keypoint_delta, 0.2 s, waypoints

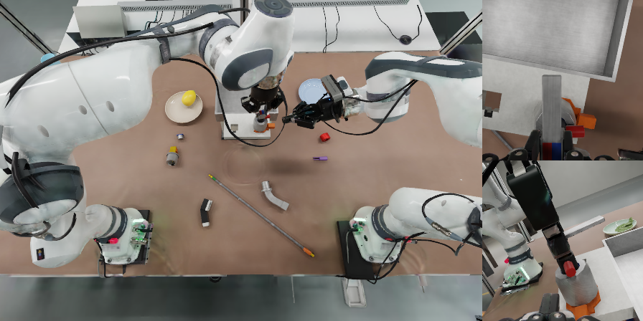R 152 613 381, -96 25 -14, -6 32 94, 0. L 64 582 389, 1 100 4, 98 -2 19, 22. Camera 937, -1 94 35, 100 1 0

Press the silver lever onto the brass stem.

R500500500500500500500500500 L498500501483500497517500504
